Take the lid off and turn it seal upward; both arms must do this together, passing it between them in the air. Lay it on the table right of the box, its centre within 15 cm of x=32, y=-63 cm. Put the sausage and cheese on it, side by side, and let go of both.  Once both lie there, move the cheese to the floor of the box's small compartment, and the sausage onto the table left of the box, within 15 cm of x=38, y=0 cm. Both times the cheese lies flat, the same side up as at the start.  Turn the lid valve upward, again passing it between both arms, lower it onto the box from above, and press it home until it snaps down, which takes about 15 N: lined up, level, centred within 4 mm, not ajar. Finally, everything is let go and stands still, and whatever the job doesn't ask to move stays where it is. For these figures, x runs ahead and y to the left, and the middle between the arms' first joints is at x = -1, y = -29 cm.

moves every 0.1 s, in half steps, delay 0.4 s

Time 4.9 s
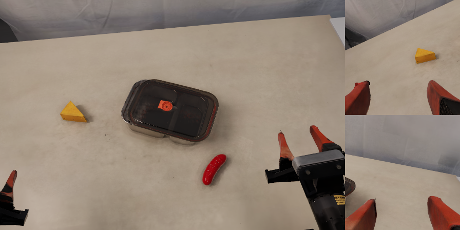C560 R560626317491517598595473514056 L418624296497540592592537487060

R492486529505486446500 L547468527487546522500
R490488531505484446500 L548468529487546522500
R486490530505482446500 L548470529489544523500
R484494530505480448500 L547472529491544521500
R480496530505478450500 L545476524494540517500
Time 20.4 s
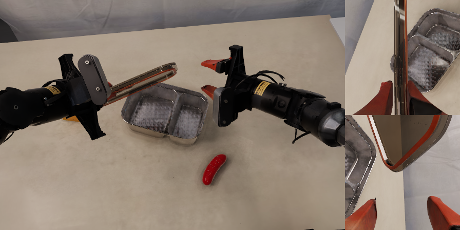C560 R516628354434539564494412548055 L467622339546564562541546422014

R550556501485522447500 L521486525494464459490
R547562484477516448500 L521484525494466459490
R542564472473512448500 L521484523494468457490
R536566457467506449500 L521484521496470457490
R532566444462502450500 L521482521496470457490
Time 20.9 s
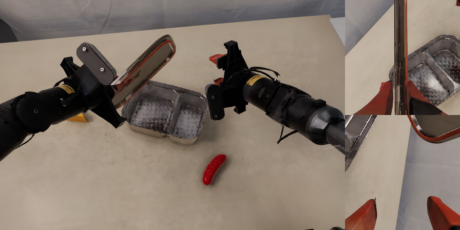C560 R523633361460552576475415546055 L471622344544557569570527433014

R524566431458496456500 L522480519496472455490
R521564422455492457500 L522480519494472453490
R516558413455488461500 L524478517495474451490
R511554407452484465500 L524476515497476451490
R509546408454484469500 L526470516499478449490
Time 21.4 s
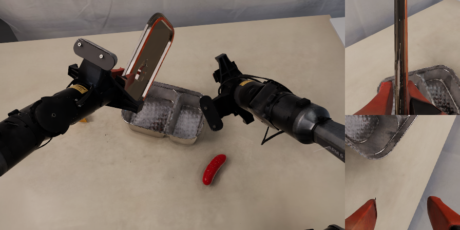C560 R528642355482572567454434559055 L475620347543549576587501450014

R506538410455482474500 L526466516501480450490
R504534410457480476500 L529468512501484450490
R503530407457478478500 L529470510501484452490
R504526412458478480500 L529468508501486452490
R505520420462480483500 L527470506500488456490
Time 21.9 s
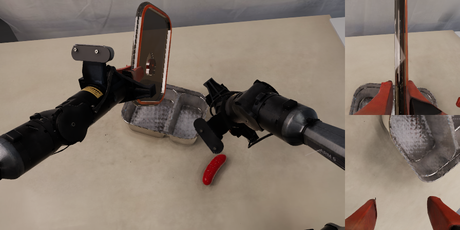C560 R527650340492590544437462567055 L480619350542541581590469469014

R509516437472486484500 L520474505501490466490
R510514445476488487500 L516474504502492470490
R511512451478488487500 L514474504504494474490
R512510455477488489500 L514474504504494474490
R513510461481492489500 L512478504504496482490
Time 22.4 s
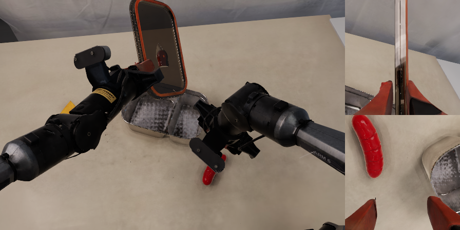C560 R524653326495597522425482564055 L485616351543531585578441482014

R515510466483494490500 L510480501506498487490
R515510466485494490500 L510480501506498487490
R515508466484492488500 L510478501504498484490
R515508468486494488500 L508480501506498489490
R516508470485494490500 L508482501505500491490
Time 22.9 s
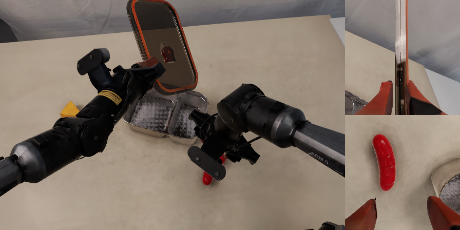C560 R523654320496599513421489560055 L488615351543526586569429487014

R516508470485494490500 L508482501505500493490
R518508474487496490500 L506484501505500495490
R517508478489498490500 L506484501506500497490
R519508482491498491500 L504484503508500499490
R519508482491498491500 L504484503508500499490
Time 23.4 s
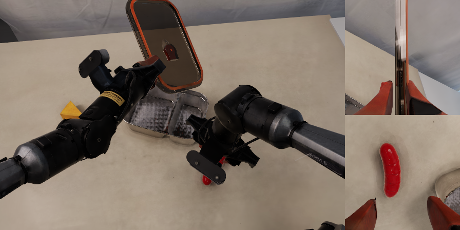C560 R522654317496600509419492557055 L489614351544523587563423489014

R519508482491498491500 L502484502506500499490
R519508482491498491500 L502484502506500499490
R519508482491498491500 L502484502
R516506484493498491500 L502484502
R514506486493500491500 L502484502506500499490
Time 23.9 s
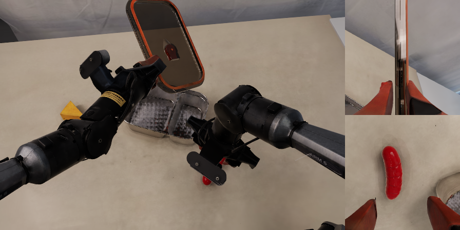C560 R522654316496600508418493557055 L489614351544523587562422489014

R514506488493500493500 L502484502506500499490
R516506490493500493500 L502486500
R514506490495500493500 L504488501
R514506490495500493500 L504492501
R514506490495500493500 L502492500
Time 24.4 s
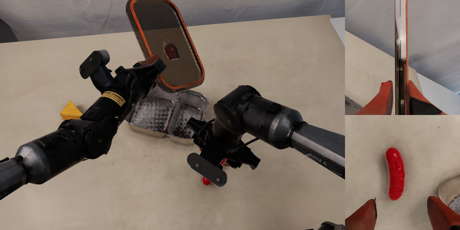C560 R523654315497600506418494556055 L489613351543522587562422489014

R514504490495500493500 L502494500
R514504490495500493500 L502494500
R514506490495500493500 L502494500
R514506490495500493500 L502494500
R514504490495500493500 L502494500
R513504492495500493500 L502494500
R514506490495500493500 L502494500
R514506490495500493500 L502494500
R514506490495500493500 L502494500
R511522491495500493500 L502494500
R507538491495500493500 L502494500
R503566492495498495500 L502496500
R499584496 L502494500
R496576497 L502496500
